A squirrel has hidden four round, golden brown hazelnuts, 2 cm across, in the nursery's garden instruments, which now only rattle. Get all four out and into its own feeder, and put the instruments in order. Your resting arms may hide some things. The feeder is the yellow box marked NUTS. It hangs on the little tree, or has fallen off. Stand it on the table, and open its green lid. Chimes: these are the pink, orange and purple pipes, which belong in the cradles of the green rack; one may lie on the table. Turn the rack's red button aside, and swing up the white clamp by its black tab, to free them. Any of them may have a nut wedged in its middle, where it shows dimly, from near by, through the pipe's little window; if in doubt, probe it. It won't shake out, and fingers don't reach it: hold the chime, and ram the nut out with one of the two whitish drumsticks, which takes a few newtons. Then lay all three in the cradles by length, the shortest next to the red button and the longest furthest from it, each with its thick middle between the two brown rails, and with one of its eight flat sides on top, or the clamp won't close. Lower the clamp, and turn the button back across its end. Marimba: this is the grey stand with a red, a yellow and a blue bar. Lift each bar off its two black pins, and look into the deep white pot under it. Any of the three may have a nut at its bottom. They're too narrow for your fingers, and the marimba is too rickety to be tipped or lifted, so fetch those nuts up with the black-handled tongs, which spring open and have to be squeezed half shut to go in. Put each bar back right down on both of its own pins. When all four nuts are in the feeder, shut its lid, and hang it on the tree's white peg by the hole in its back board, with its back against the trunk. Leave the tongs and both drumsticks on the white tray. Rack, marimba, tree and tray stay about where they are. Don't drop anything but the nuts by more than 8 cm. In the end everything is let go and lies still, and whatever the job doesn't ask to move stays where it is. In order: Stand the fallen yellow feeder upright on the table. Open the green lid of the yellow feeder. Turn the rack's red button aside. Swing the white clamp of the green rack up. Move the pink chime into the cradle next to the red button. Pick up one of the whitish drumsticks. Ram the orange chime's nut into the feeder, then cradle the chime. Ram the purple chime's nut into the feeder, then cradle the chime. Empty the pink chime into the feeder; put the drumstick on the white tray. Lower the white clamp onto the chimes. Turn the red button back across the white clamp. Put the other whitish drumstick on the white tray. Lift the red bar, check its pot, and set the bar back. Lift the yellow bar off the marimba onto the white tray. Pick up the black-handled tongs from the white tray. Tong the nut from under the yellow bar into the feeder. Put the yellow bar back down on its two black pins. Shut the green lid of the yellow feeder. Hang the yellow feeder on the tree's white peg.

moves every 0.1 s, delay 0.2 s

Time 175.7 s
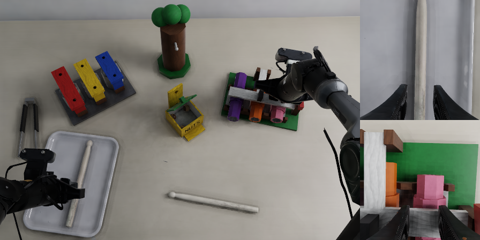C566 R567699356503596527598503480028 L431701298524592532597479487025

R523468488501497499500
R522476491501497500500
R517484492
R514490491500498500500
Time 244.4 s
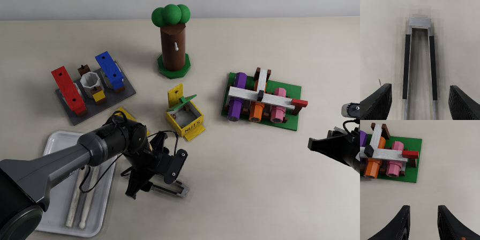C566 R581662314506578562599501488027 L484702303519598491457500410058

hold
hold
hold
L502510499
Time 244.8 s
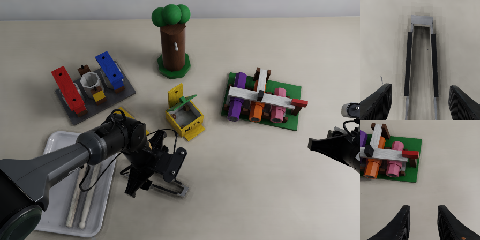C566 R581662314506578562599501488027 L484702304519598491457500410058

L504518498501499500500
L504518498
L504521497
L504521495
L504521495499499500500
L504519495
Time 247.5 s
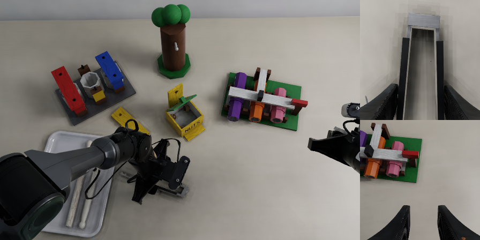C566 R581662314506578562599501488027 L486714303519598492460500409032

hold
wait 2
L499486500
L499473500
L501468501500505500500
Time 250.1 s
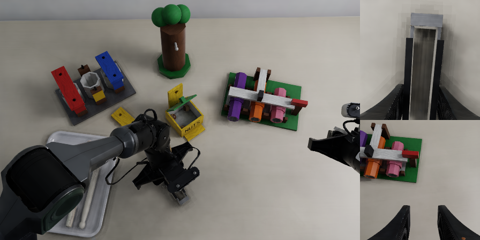C566 R581662314506578562599501488027 L491713304512598484420500440032

hold
L500500500500501500526
L500500500500501500526
L500500500500501500514
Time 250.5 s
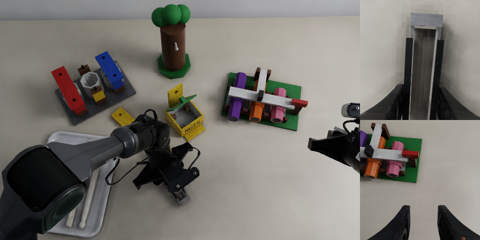C566 R581662314506578562599501488027 L491713304512598484420500440050

hold
hold
hold
hold
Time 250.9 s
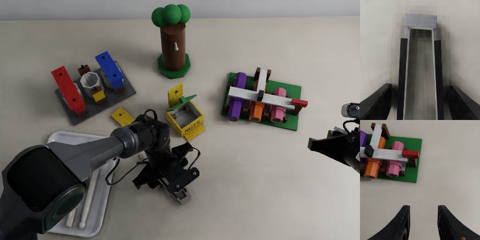C566 R581662314506578562599501488027 L491713304512598484419501441057

L497485503
L495470506
L495465505504499503500
L497464504509499506500
L498475502513498509500
L501484498516499512500
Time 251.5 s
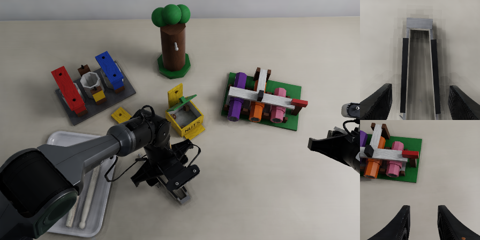C566 R581662314506578562599501488027 L490705305509599489419500441057

L501491499512499509500
L500493502507499505500
L499494504503499501500
L499494504
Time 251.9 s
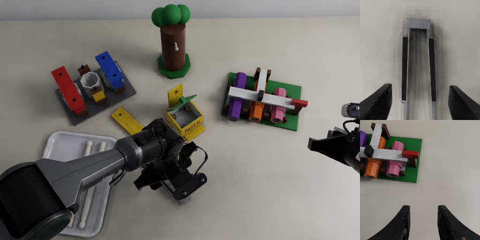C566 R581662314506578562599501488027 L491703303499600499419499441057

L499494504
L499494504
L499495504
L500496503
L499498502
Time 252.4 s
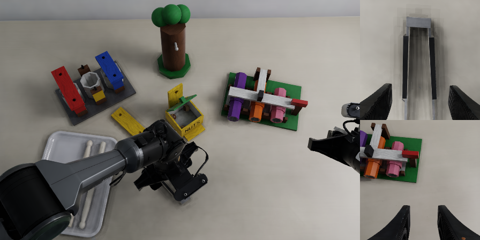C566 R581662314506578562599501488027 L491702304500600500419500442057

hold
hold
hold
hold
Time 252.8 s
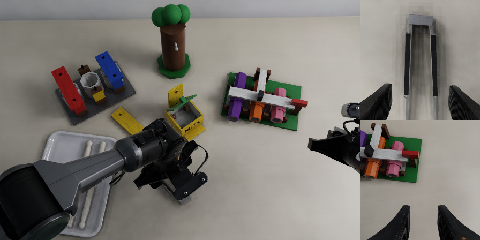C566 R581662314506578562599501488027 L491702304500600500419500441057

hold
L500510500500499500500
L500518500
L500519500
L500522500500498500500
L500522500
L500521500
L500519500
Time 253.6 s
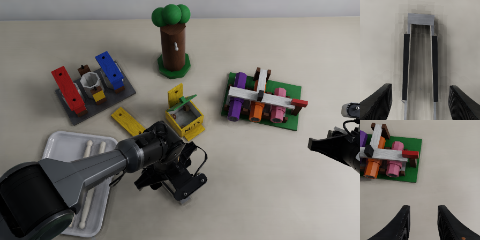C566 R581662314506578562599501488027 L491706304500600501420500440057

L500515499
L500514499
L500515499500499500500
L500516498
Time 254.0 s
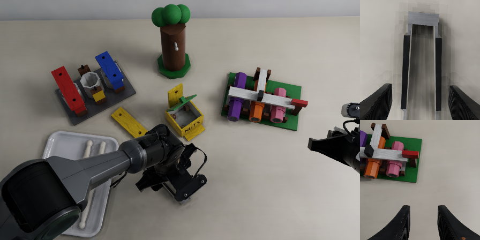C566 R581662314506578562599501488027 L491709305500600501420500440057

L499516498
L499513498
L500510498
L500508498
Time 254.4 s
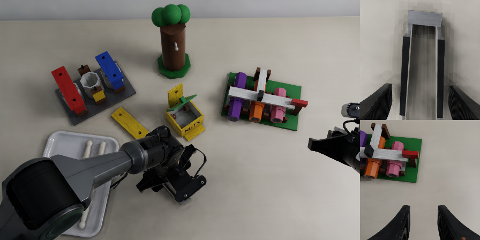C566 R581662314506578562599501488027 L491712305500600501421501439057

L500508498
L500508498
L500508498
L500506498
L500503498
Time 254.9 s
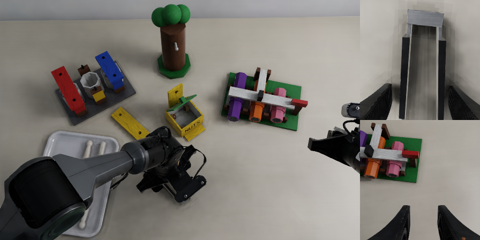C566 R581662314506578562599501488027 L491714305500600501421501439057

L500501499
hold
hold
L500500499499499500473
L500500499499499500473
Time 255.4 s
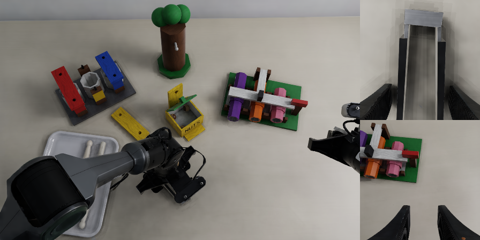C566 R581662314506578562599501488027 L491714305500600501421500439051

L500500499500499500485
hold
hold
hold
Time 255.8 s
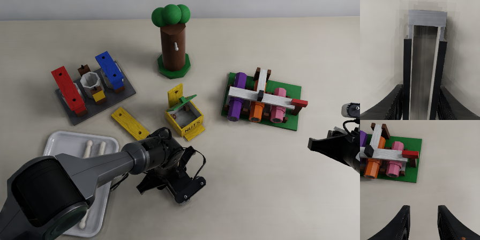C566 R581662314506578562599501488027 L491714305500600501421500438032

hold
L499487501
L498475501
L491469499500505500500
L485467497501510500500
L475476495501516500500
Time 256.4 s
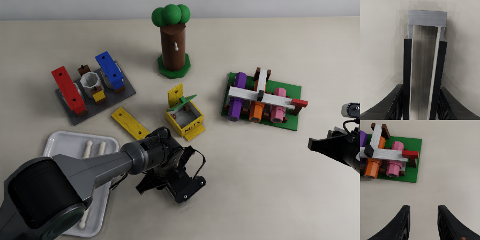C566 R581662314506578562599501488027 L489709304500600500421500439032

L468486492501519501500
L474493494501515501500
L484503497501511500500
L492509501502507499500
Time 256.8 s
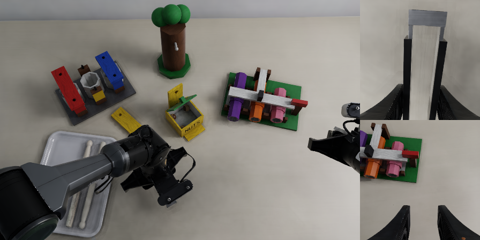C566 R581662314506578562599501488027 L481705301499600500413499452032

L495512503502506499500
L497511503502505499500
L498508502501504500500
L499508502
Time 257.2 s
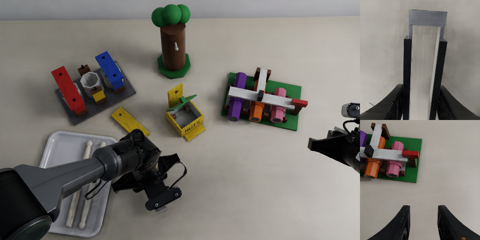C566 R581662314506578562599501488027 L479708301500600500410500456032

L500508502
L500509502
L500509502
L501509502
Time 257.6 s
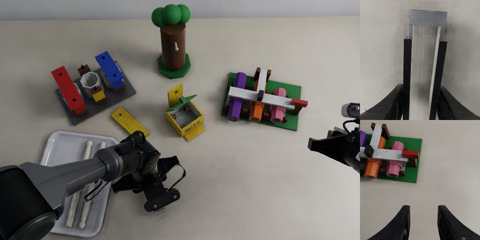C566 R581662314506578562599501488027 L478711300499600500410500457032

L501506502
L501503502
hold
hold
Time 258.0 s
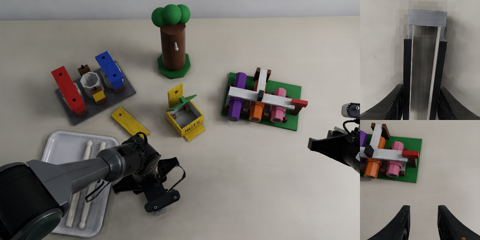C566 R581662314506578562599501488027 L478714301499600501410500457032

hold
L500500501500501499527
L500500501500500499527
L500500501500500500514
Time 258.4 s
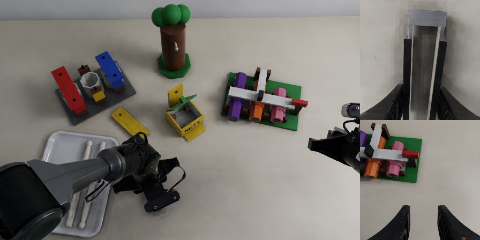C566 R581662314506578562599501488027 L478714301499600501409500459043

hold
hold
hold
hold
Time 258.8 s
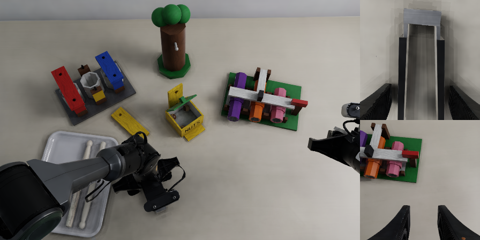C566 R581662314506578562599501488027 L478714301500600501409500459058

L500488500
L500475500
L500465499
L500460499500499500500
L499471499
L498483500
L498492500
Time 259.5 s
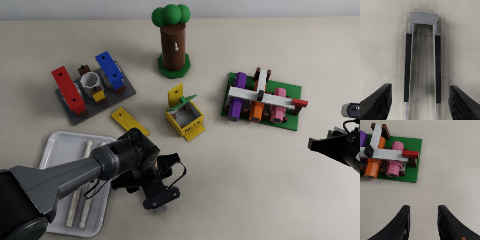C566 R581662314506578562599501488027 L479704301500600501409501459058

L498495501
L499495501
L499494501
L499495501
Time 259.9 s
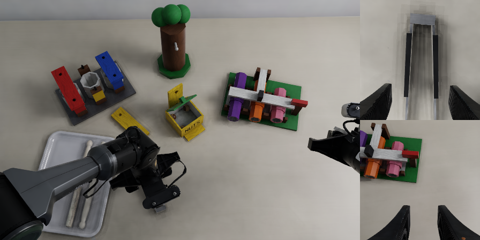C566 R581662314506578562599501488027 L479703301500600500409500458058

L500497501
hold
hold
hold
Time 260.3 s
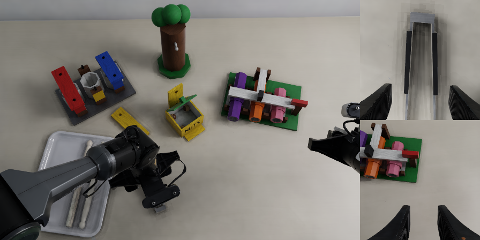C566 R581662314506578562599501488027 L479702301500600501409500458058

L501510500
L501518499
L501518499
L500521498
L500521498
L500521498499499500500
L500519498
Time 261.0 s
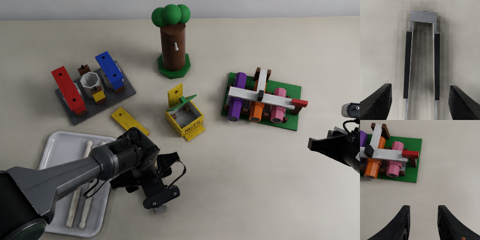C566 R581662314506578562599501488027 L479707301500600501409500458058

L500515497
L500514496
L500515496
L500516496
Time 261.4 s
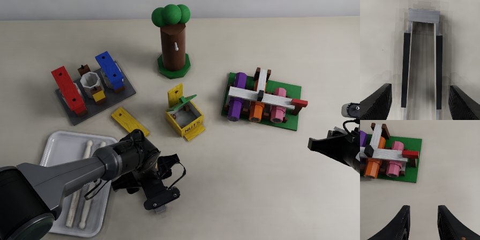C566 R581662314506578562599501488027 L479710301500600501409500458058

L500516496
L500513496
L500510496
L500508496
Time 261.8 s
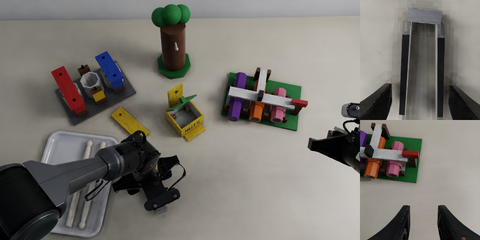C566 R581662314506578562599501488027 L479712301500600501409500458058

L500507496
L500507496
L500505497
L500503498
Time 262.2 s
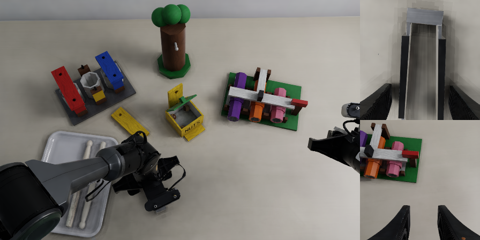C566 R581662314506578562599501488027 L478713301500600501410500457058

hold
hold
hold
hold
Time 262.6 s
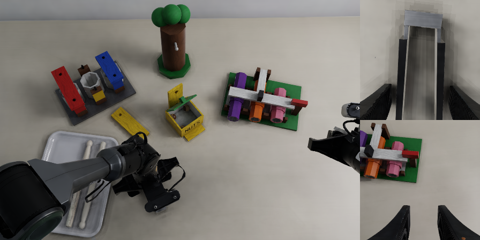C566 R581662314506578562599501488027 L478714301500600500410500457058

L500500500500500500472
L500500500500500500472
L500500500500500500485
hold
hold
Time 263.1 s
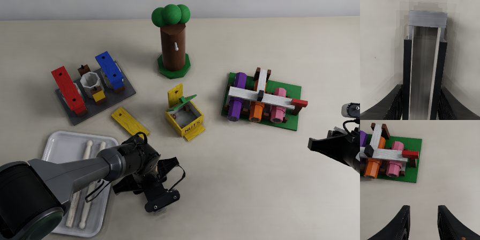C566 R581662314506578562599501488027 L478714301500600500410500457032

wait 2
L500488500
L499476500
L501469502501503500500
L504466505501507500500
L504483506501507500500
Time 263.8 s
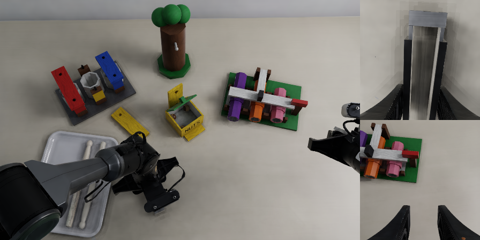C566 R581662314506578562599501488027 L478710300500600500410500457032

L503498505501507500500
L501507504501505500500
L502510504501504500500
L501509503
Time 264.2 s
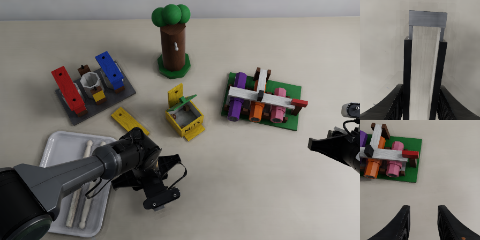C566 R581662314506578562599501488027 L479708301500600499407499463032

L501508502
L500508502
L501508502
L501508501
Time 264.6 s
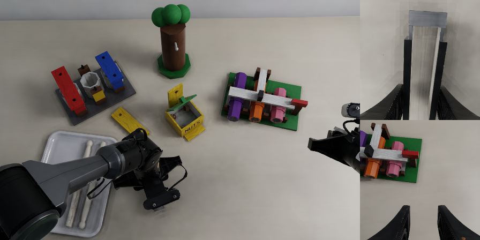C566 R581662314506578562599501488027 L479711301500600500407499464032

L501507501
L501504501
hold
hold
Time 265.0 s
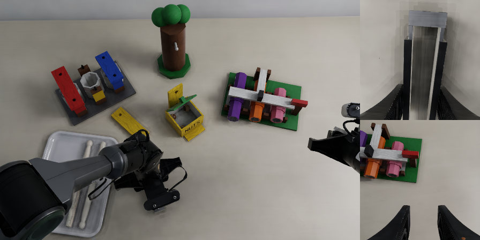C566 R581662314506578562599501488027 L479714302499600500407500464032

hold
hold
R486505498498498500500 L500500500500501500526
R472511496497496500500 L500500500500500500527
R465515494495495500500 L500500500500500500514
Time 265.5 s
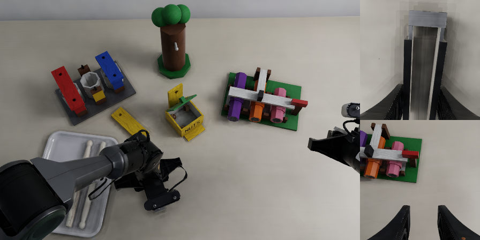C566 R580662314505578562599502489027 L480714302500600500407500464043

R464519492493496499500 L500489500
R463521491492496498500 L499479500
R464522491492497498500 L499470501
R465522491492497498509 L492468504502496499500
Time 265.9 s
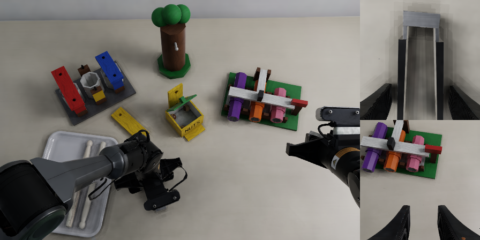C566 R567665313500580560600502497027 L479712301500600500406500465057

R465522491492497498509 L484469506503493499500
R465522491493496497505 L478472507503491499500
R464521492493496497500 L469477508503488500500
R464519492493496497500 L464481509503486500500
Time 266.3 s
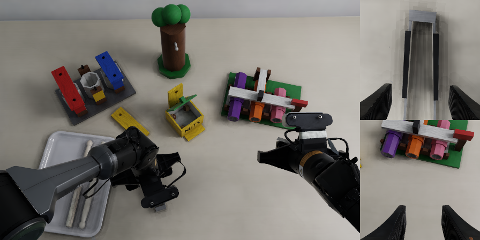C566 R552672310498585553600501503035 L477702303503600504409504460057

R464517493493496497500 L462484509504485500500
R463516494494496498500 L461485509504485499500
R462516494494496498500 L461485509504485499500
R463516494495496498500 L463485510505485499500
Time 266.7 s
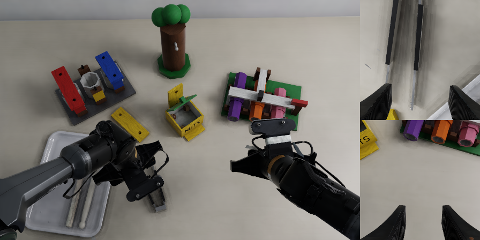C566 R541678308496588547600500508035 L467698306503600507415507448057

R461516495495496498509 L463485510505485499500
R460516495495495499509 L462484510505484499500
R459515495495495499505 L463484510505485499500
R459516494494495499500 L463485510505485499500
